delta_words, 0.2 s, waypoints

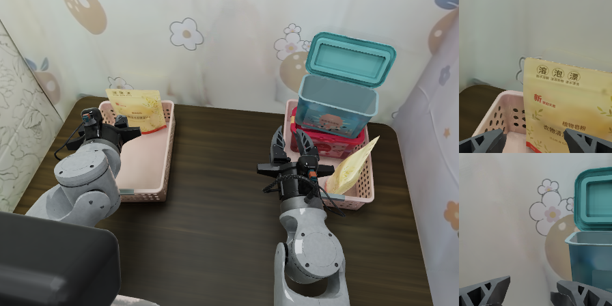R 116 501 381, -2 -4 100, 99 12 3, 32. L -289 534 452, -22 40 89, 97 0 24, 37. Camera 703, -1 83 56, 100 2 0

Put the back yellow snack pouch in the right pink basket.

R left 24 down 1 away 15 ccw 6 tipright 1 open 4 L tipaway 0 open 1
